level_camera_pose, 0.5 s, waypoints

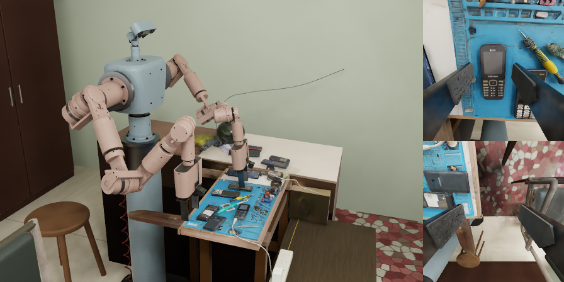R -75 741 1304, 2 100 0, -36 1 -93, 82. L 146 819 1705, 13 99 -3, -29 1 -96, 59. Camera 858, 0 34 94, 100 0 0
R481685576502600500464501407082 L536705676513599497471501404059

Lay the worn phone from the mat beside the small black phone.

L536711676513599497473500404038
